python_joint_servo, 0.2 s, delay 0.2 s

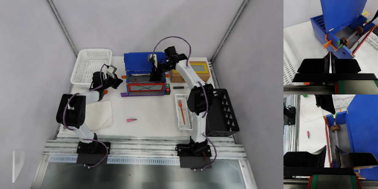R joints 19 122 115 -57 -53 -50, 412 -37 192, 0 85 -53, 99 -7 -12, 30. L joints -7 98 46 31 34 2, 432 165 124, 72 -64 -28, -62 -77 18, 0. Camera -171 2 960, 51 2 -86, 3 -100 0
right.servo_j([0.328, 2.123, 2.012, -1.001, -0.928, -0.873])
right.gripper.move(0.030)
left.servo_j([-0.116, 1.707, 0.809, 0.538, 0.589, 0.028])
left.gripper.move(0.000)

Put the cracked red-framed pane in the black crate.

right.servo_j([0.397, 2.102, 1.988, -0.993, -0.889, -0.952])
right.gripper.move(0.029)
